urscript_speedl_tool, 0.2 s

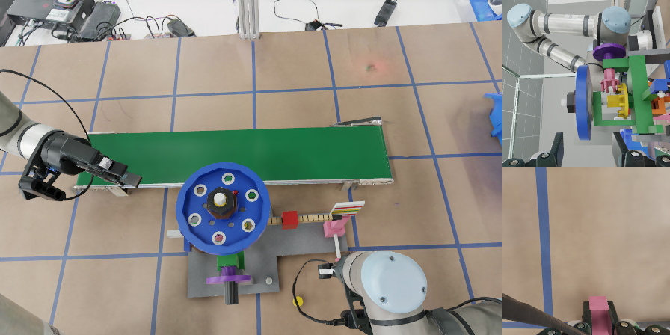R 167 766 90, -1 98 18, -100 0 -6, 16. L -243 518 219, 92 -10 -38, 11 99 1, 48. Camera 807, -4 91 41, 100 5 0

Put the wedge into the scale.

speedl(in_tool([-0.006, -0.003, 0.001, 0.00, 0.00, 0.00]), a=5) # right
rq_move(255) # right
speedl(in_tool([0.000, 0.000, 0.000, 0.00, 0.00, 0.00]), a=5) # left
rq_move(114) # left
